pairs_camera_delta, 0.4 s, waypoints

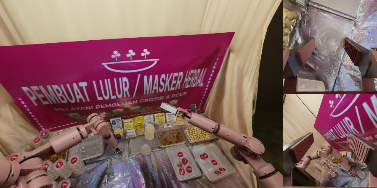R 90 45 544, -88 -39 28, 28 5 96, 68. L -143 338 847, 23 68 70, 45 56 -69, 57. Base. Camera 833, 0 -77 -63

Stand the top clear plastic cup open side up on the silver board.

R: position x=+0 y=+0 z=+0 rotation rx=+0.0 ry=+0.0 rz=+0.1 grip=+1 | L: position x=+0 y=+0 z=+0 rotation rx=-0.2 ry=+0.1 rz=+0.0 grip=+12 | base forward=+0 left=+0 turn_left=+0.0
